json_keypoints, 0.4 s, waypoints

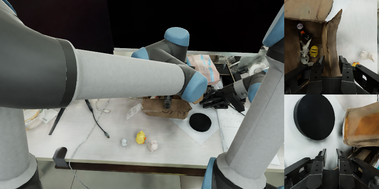R 503 -274 63, 23 67 -71, 22 67 70, 22. L 432 -81 157, 0 0 -100, -97 26 0, 29. Camera -109 49 720, 72 -3 -69, -4 -100 0
{"right": {"points": [475.7, -354.1, 148.6, 498.4, -288.2, 48.7, 507.7, -260.0, 78.1]}, "left": {"points": [432.7, -81.2, 276.8, 408.6, -74.2, 156.9, 456.3, -87.1, 156.8]}}

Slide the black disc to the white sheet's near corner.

{"right": {"points": [484.8, -341.6, 138.9, 500.7, -273.0, 39.5, 507.7, -244.4, 69.0]}, "left": {"points": [432.5, -81.2, 276.9, 422.5, -78.1, 156.9, 442.2, -83.4, 156.9]}}
